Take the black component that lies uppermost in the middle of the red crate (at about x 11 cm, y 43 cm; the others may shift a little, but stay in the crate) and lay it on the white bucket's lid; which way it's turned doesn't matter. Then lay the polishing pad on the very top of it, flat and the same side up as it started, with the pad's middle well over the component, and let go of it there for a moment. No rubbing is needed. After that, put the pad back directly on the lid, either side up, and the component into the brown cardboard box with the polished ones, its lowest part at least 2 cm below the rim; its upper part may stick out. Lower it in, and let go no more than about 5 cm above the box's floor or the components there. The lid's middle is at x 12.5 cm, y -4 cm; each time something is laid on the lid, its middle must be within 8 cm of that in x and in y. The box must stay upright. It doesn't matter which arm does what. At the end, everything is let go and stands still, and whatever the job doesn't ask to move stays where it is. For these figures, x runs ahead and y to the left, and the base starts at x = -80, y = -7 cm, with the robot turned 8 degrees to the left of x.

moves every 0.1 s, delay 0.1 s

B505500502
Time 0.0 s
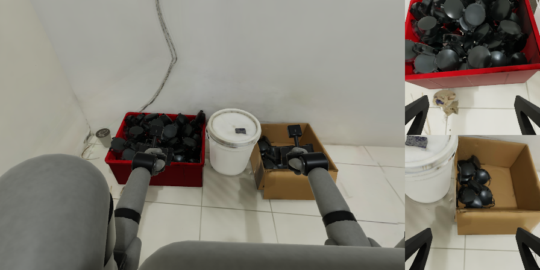C545 R593654380514566574598482497089e580603263 L458658381493566575598517495089e463604264

L500498501 B510499502
B515499502
L500498501 B518499502
L500498501 B519498502
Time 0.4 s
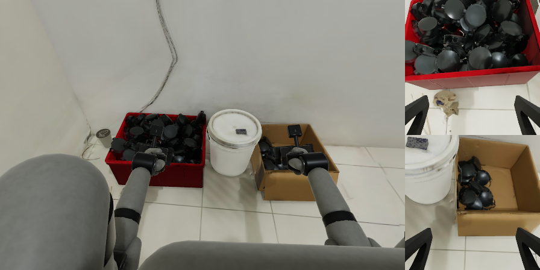C545 R590657382515566573598482497089e577606265 L456661384493566575598517494089e459607266

L501498501 B519498502
B519498502
B519498502
B519498502
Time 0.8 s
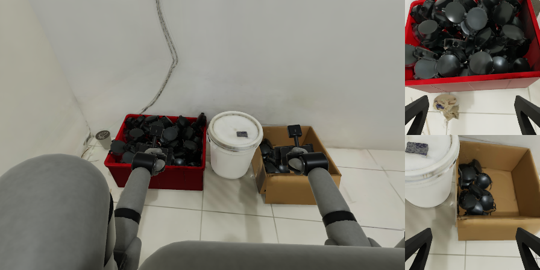C545 R589655387515566573598482497089e576604269 L455659388493566575598517494089e459604271

B519498502
B519498502
B519498502
B519498502
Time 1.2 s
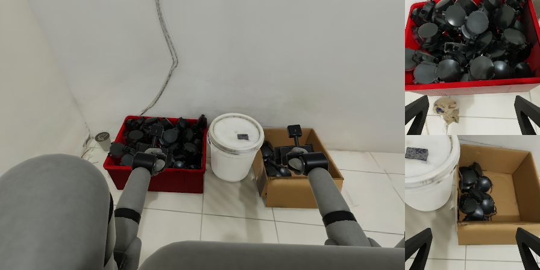C545 R592654384515566573598482497089e579603267 L458658386493566575598517494089e461604268

B519498502
B519498502
B519498502
B519498502
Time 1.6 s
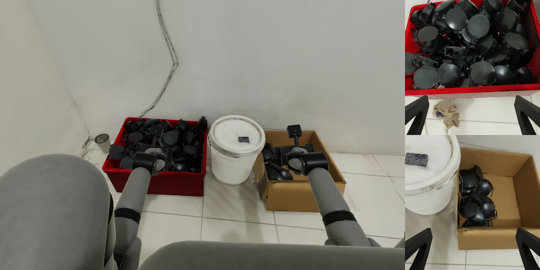C545 R587655385515566573598482496089e573604267 L453659387494566575598517494089e456604269

B519498502
B519498502
B519498502
B519498502
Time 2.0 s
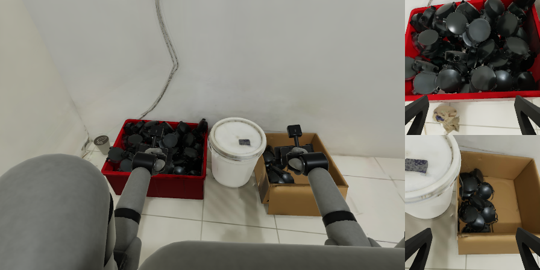C545 R590655384515566574598482497089e577604266 L455659385493566575598517494089e459605267

B519498502
B519498502
B519498502
B519498502
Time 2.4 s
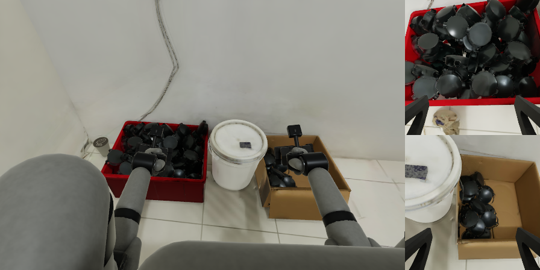C544 R588654385515566573598482497089e574603268 L454658387493566575598517494089e457604269

B519498502
B519498502
B519498502
B519498502
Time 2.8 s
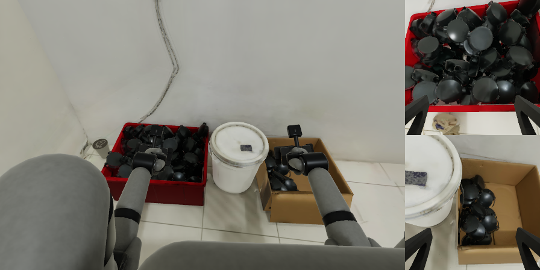C545 R591653385515566573598482497089e578602268 L456657387493566575598517494089e460603269

B519498502
B519498502
B519498502
B519498502
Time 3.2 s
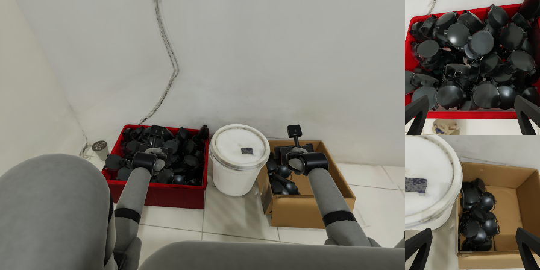C545 R588656385515566574598482497089e575604268 L454659386493566575598517494089e458605269

B519498502
B519498502
B519498502
B519498502
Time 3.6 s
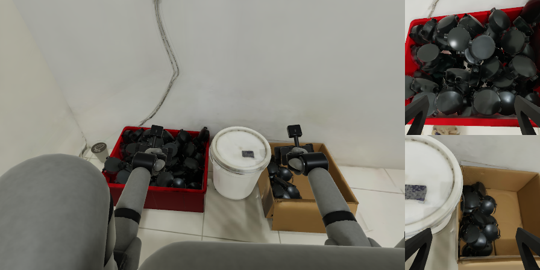C544 R594651384515566573598482497089e581600267 L460655386493566575598517494089e463601268

B519498502
B519498501
B520498502
B520498502
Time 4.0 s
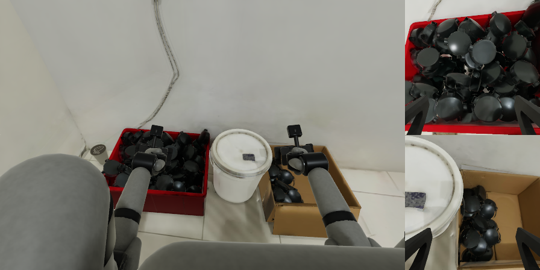C545 R590655383515566573598482496089e576603266 L456658386494566575598517494089e459604268

B519498502
B519498502
B519498502
B519498502
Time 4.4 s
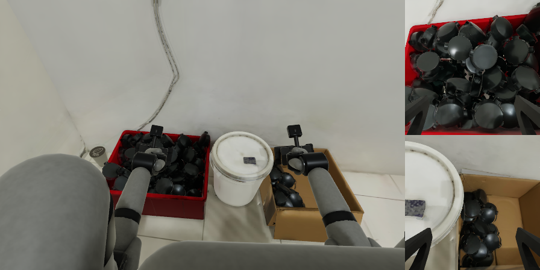C545 R589654383515566573598482496089e575602266 L455657385494566575598517494089e458603267

B519498502
B519498502
B519498502
B519498502
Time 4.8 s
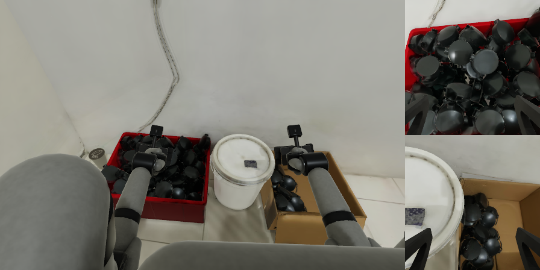C544 R587654385515566573598482497089e574603268 L453657387493566575598517494089e457604269

B519498502
B519498502
B519498502
B519498502
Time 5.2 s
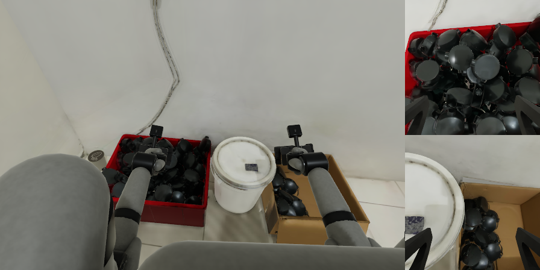C545 R590657376515566573598482496089e576606259 L456661380494566575598517493089e459607262

B519498502
B519498502
B519498502
B519498502
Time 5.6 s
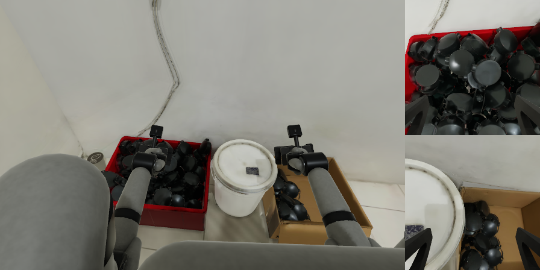C545 R589654382515566573598482496089e575603265 L455658385494566575598517493089e457604267

B519498502
B519498501
B519498501
B519498502
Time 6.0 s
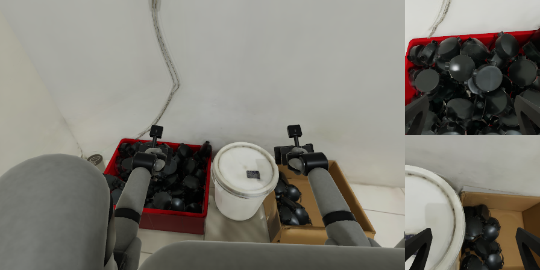C544 R593653386515566573598482497089e579602268 L458657387493566575598517494089e462603270

B519498502
B519498502
B519498502
B519498502
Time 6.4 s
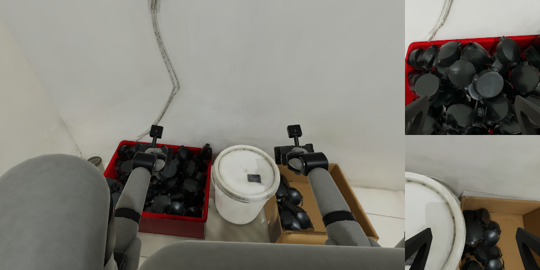C545 R585659382515566573598482496089e571607265 L451662385494566575598517493089e453608267

B519498502
B519498502
B519498502
B519498502
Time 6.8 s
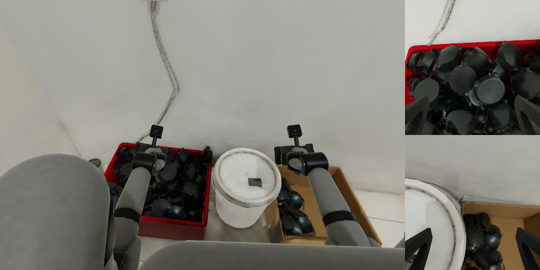C545 R588656385515566573598482497089e575605267 L454660386493566575598517494089e457606269

B519498502
B519498502
B519498502
B519498502
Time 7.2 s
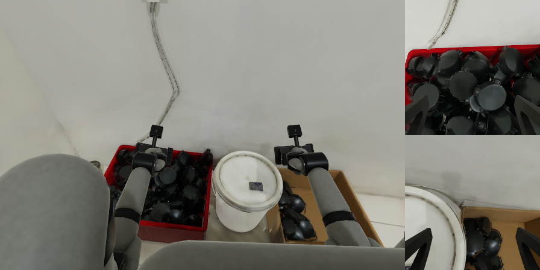C545 R591656385515566573598482496089e577605267 L457660387494566575598517494089e460606269

B519498502
B519498502
B519498502
B519498502
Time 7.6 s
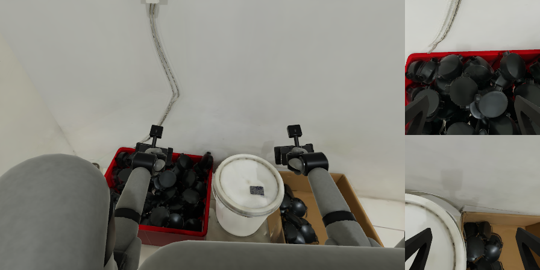C546 R585656380516566573598482495089e570605263 L451660384494566575598517493089e453606266

B519498502
B519498502
B519498502
B519498502
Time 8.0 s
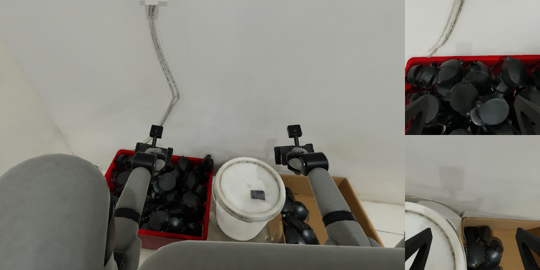C544 R587653386514566574598482497089e575601269 L453656387493566575598517495089e457602270

B519498502
B519498502
B519498502
B519498502
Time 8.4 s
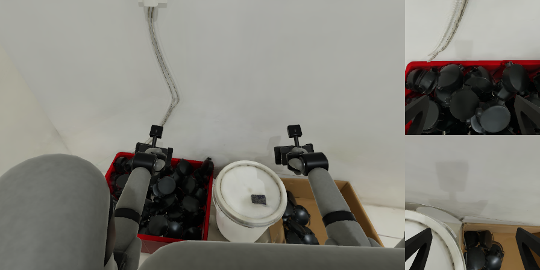C545 R586660383515566573598482496089e572609266 L451664385494566575598517493089e454610268

B514499501
B509499500
hold
hold
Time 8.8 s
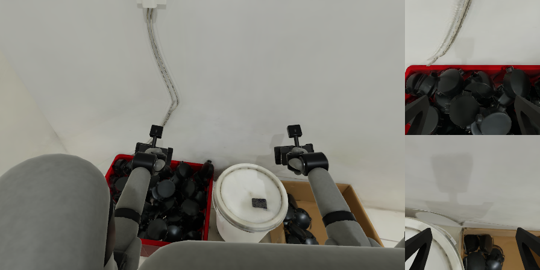C544 R588654384515566573598482496089e574602266 L453657386494566575598517494089e456603268

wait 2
R504496488499496502500 L497501499499496499500
R509493476497492504500 L494503497499492498500
R517492460495489505500 L491506494498487496500
R522494450493487506500 L491509491496485495500
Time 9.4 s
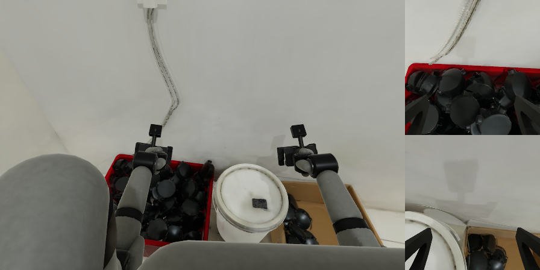C544 R588650379506567574599486504089e579602260 L452657386490566575599515500089e459604269

R520494447493485507500 L492511490495484494500e531504506
R519493447493484507500 L492511491496484494500e535503508
R517492447493484506500 L494511491496484494500
R515493447492484506500 L495511490495484495500
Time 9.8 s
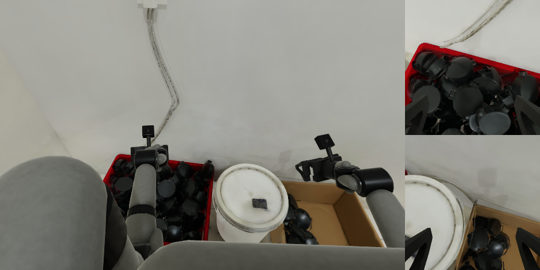C544 R597645359484571568597498525089e593598242 L447659384479570568597508522089e469605271

R514493448493484507500 L491510491496484495500
R514492448493484508500 L492507494497485495500e531491518
R509496459494488506500 L496504496498489496500e530491516
R503499472496491504500 L505503500499493495500
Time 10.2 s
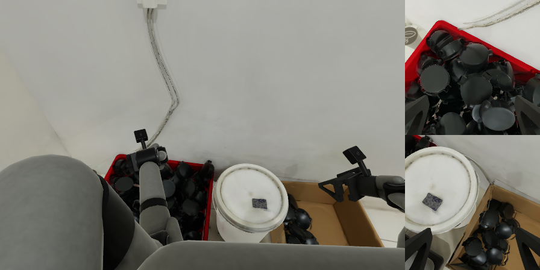C544 R605640337463574556589511545089e602590228 L441662379467575557589506545089e479603276

R497500486498495502500 L506503502499498497500
R500500495
R498500499 L499502498
L499503498
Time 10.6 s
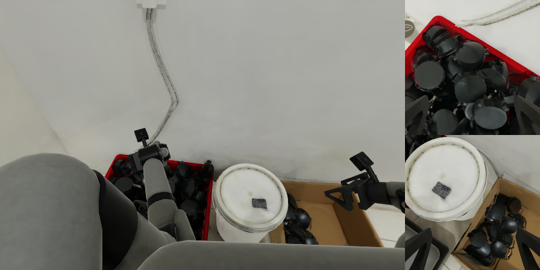C544 R604640334459574553587513548089e602589225 L443662381469576557589502546089e483601278

L499503498
L500502498
hold
hold
hold
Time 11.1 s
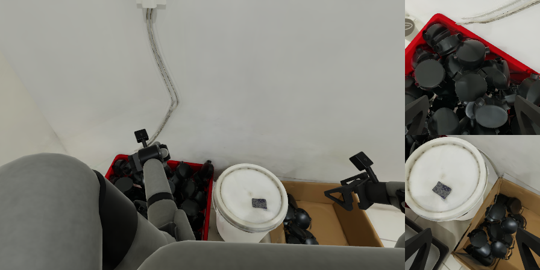C544 R604640334459574553586513549089e603589225 L443663380469577556589503546089e483602278

R500507500e500507500 L500507500e500507500
R500514500e500514500 L500514500e500514500
R500519500e500520500 L500519500e501520500
R500521500e500522500 L500522500e500522500
R500522500e500522500 L500522500e500522500
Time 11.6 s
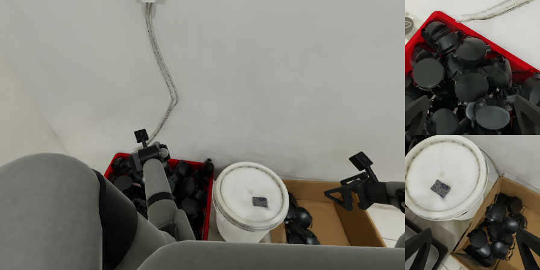C545 R609646333458574552586513550089e609594224 L449669378468577556589503546089e489608277

R501522500e500522500 L500521500e500522500
R501522500e500522500 L500522500e500522500
R501522500e500522500 L501523500e500522500
R501522500e500522500 L501522500e500522500
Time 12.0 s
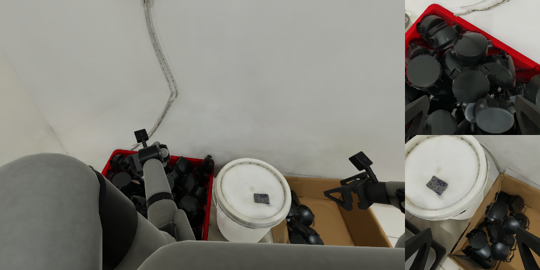C545 R607643331459574553586513549089e605591222 L446666378469577556589503545089e486604276

R501522500e500522500 L500522500e500522500
R501523500e500522500 L500522501e500522500
R501523500e500523500 L500522501e500522500
R501522500e500522500 L500522500e500523500
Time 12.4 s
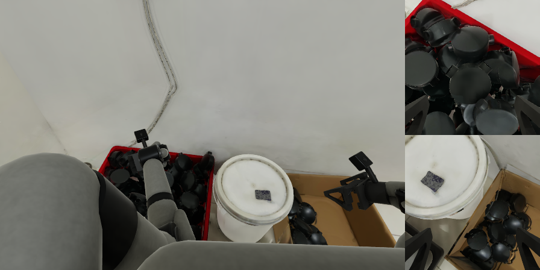C545 R608646334459574553586513549089e607594224 L447668380469577556589503546089e487607278

R501522500e500522500 L500522500e500522500
R501522500e500522500 L500522500e500522500
R501522500e500522500 L500522500e500522500
R501523500e500523500 L500522501e500523500
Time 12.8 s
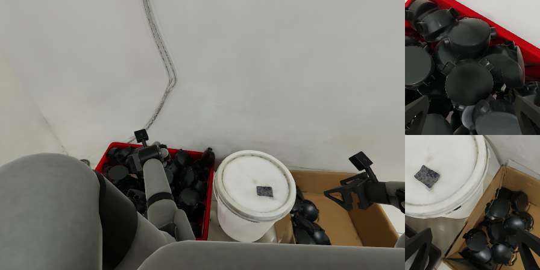C545 R605642335458574552586513550089e605590225 L444665379468577556589503546089e485604278

R501523500e500523500 L501522501e500523500
R501517500e500516500 L500516500e500516500
R501510500e500510500 L500510500e500510500
R501505500e500506500 L500505500e500506500
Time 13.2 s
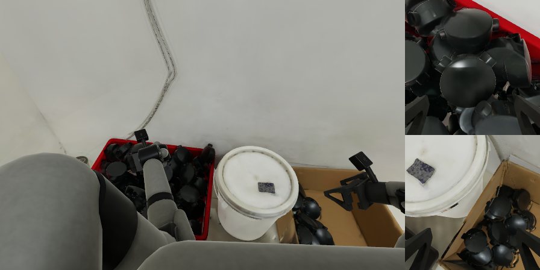C546 R606642330458574552586513550089e605590221 L445665375468577556589503546089e485603274

R501504500e500505500 L500505500e501505500
R500505500e501505500 L500505500e501506500
R500505500e501506500 L500504501e501507500
R500505500e500506500 L501504502e501507500
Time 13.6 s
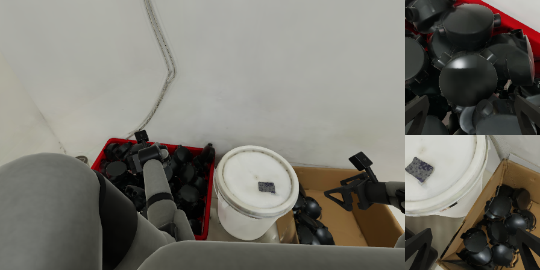C546 R606643330459574552586513550089e605590221 L445666375468577555589504546089e485604274

R501505500e500505500 L501503501e501505500
R500504500e500505500 L500503501e501505500
R501505500e501505500 L501503501e501506500
R500505500e501506500 L501504501e501507500
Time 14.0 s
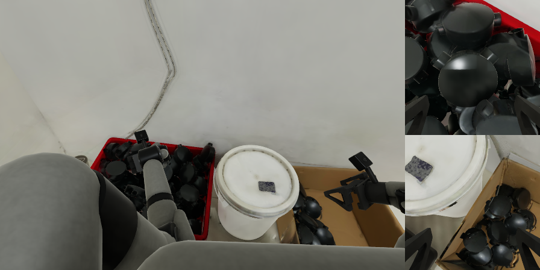C544 R602638334459575553587513548089e600586225 L442662381469577556589504545089e480599280

R500506500e500507500 L501504502e501507500
R501505500e500505500 L501503502e501505500
R501504500e501505500 L501504501e501506500
R501505500e501506500 L501504501e501507500
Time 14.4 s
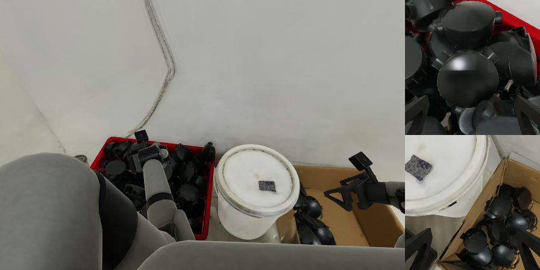C544 R602638334459574553587513548089e600586225 L442661381469577556589504545089e480599280

R501506500e500506500 L501504501e501506500
R501505500e500505500 L501503501e501505500
R500503501e500504500 L501501501e501504500
R500503500e501503500 Le501504500
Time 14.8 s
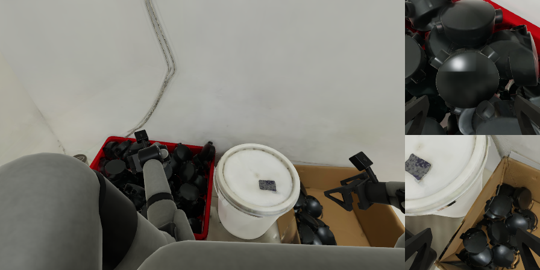C544 R602638334459574553587513548089e600586225 L442661381469577556589504545089e480599280

R501502500e501503500 L501501502e501504500
R501502500e501503500 L501501502e501504500
Re501503500 Le501504500
R501502500
hold
R501502500
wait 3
L499502501
L498504502
L496506502
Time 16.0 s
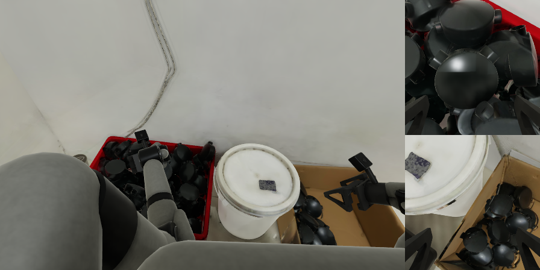C544 R602638334459575553587513548089e600586225 L442662382469577556589503545089e481598280

L495507502500499500500e509494510
L496505502e513493511
L503505505
L504505508
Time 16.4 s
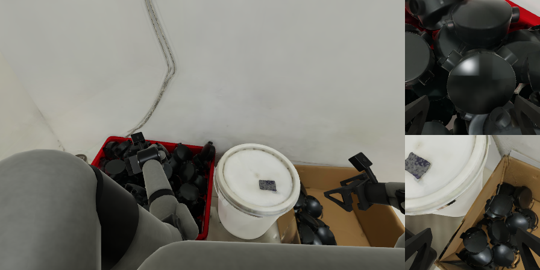C544 R602638334459575553587513548089e600586225 L438664382467577554588505547089e482597283

L499504505
L497505502e504494509
L497507503e504493510
L501505504
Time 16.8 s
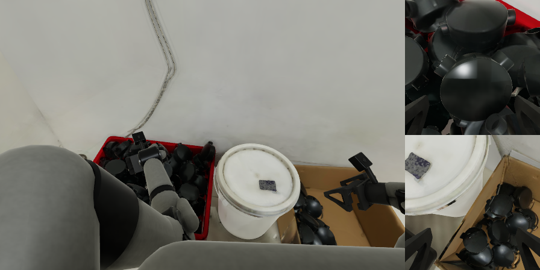C544 R602638334459575553587513548089e600586225 L437666383467577555588505547089e483595286

L503504507
L500504507
L498505504
L495505502e499493509
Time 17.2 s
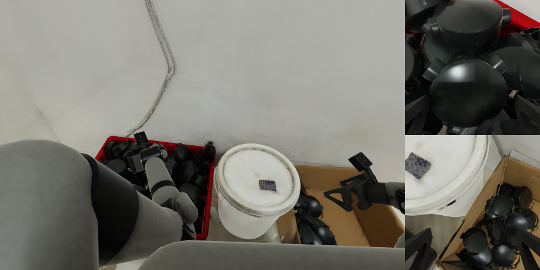C544 R602638334459575553587513548089e600586225 L439667385469577556589503546089e482592289

L495506503e498492511
L501504505
L501506504
L497506505
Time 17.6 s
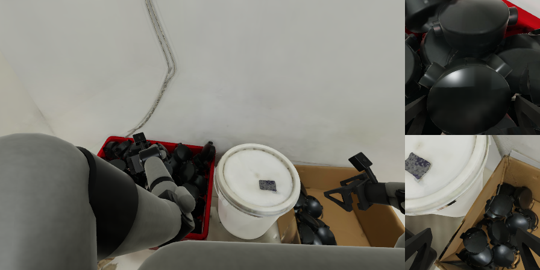C544 R602638334459575553587513548089e600586225 L438669387468577556589503546089e481589292

L496505503
L496503500
L497502499e501498503
L497502498e502498503
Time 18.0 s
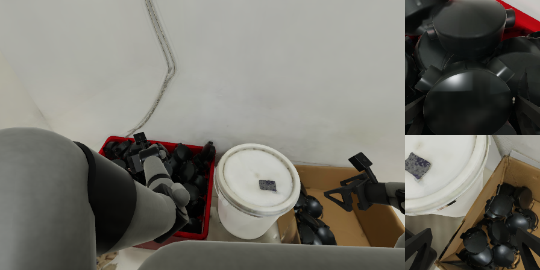C544 R602638334459575553587513548089e600586225 L437670387468577556589503546089e479588294

hold
L504502501
L502502500
hold
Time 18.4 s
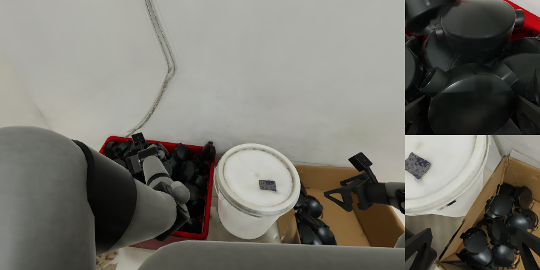C544 R602638334459575553587513548089e600586225 L436670387468577555588504546089e479587294

hold
hold
hold
hold
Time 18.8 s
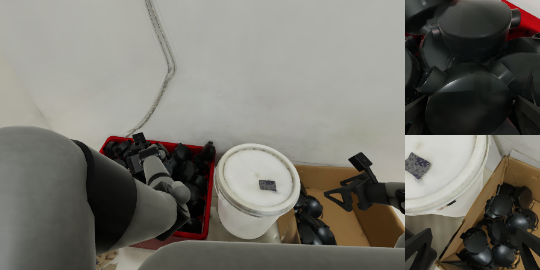C544 R602638334459575553587513548089e600586225 L436670387468577556589504546089e479587294

L500501500500499500471
L500501500500499500471
L499501500500499500476
L499501500500500500476
